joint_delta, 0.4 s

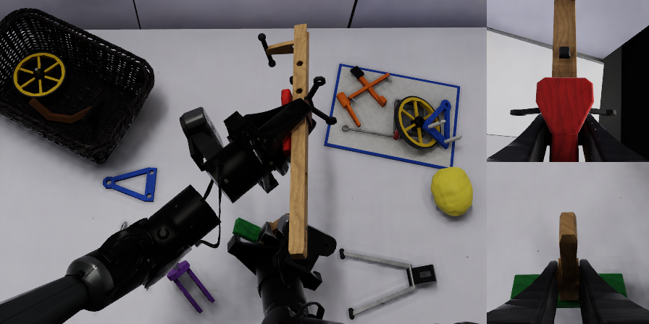R joints 68 111 -47 90 -41 -9, 291 -25 70, 80 6 -60, -27 -86 -44, 14. L joints -42 97 -48 12 -53 -111, 357 -49 313, 61 -77 15, 12 28 95, 25. Camera 28 14 931, 40 0 -92, 1 -100 0

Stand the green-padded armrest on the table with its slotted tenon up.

R569520518510412396486 L500500500500500500475
